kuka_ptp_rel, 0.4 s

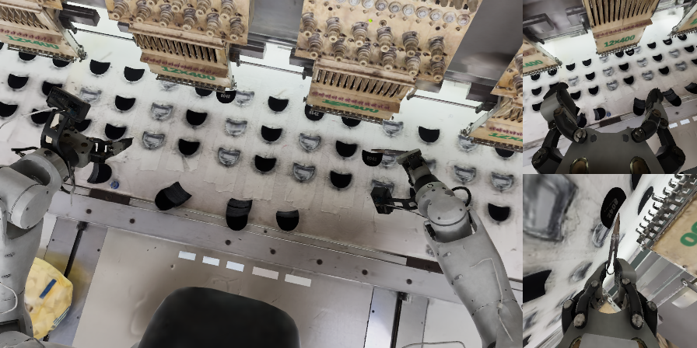R joints -8 -32 -10 -78 -114 -13 -3, 604 -319 55, 72 29 -63, 43 52 74, 14. L joints 80 -51 -111 -125 36 -4 -73, 464 346 265, 80 -22 -56, -27 -96 -1, 120. Camera 180 -44 1194, 26 6 -96, 21 -98 0

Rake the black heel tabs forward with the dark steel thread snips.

R: PTP_REL {A1 -0.30, A2 3.96, A3 -0.45, A4 -5.66, A5 -0.37, A6 -0.08, A7 2.04}
R: GRIP(0.0)
